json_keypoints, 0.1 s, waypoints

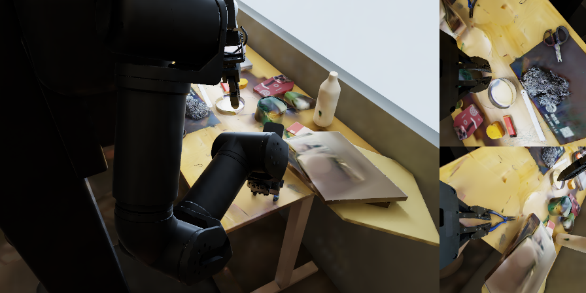R 293 -109 22, 36 34 -87, 71 -70 2, 8. L 387 245 57, 14 -6 -99, 53 85 3, 13. Camera -119 -624 783, 33 66 -68, 89 -45 0
{"right": {"points": [249.6, -149.5, 126.0, 282.7, -98.8, 21.4, 302.7, -118.6, 22.0]}, "left": {"points": [369.9, 251.7, 175.6, 395.2, 258.6, 57.4, 377.9, 231.0, 56.5]}}

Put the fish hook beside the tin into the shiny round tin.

{"right": {"points": [249.7, -149.3, 126.5, 283.1, -98.8, 22.0, 302.7, -118.1, 22.5]}, "left": {"points": [393.8, 236.0, 169.0, 408.0, 247.7, 49.3, 388.6, 221.0, 48.9]}}
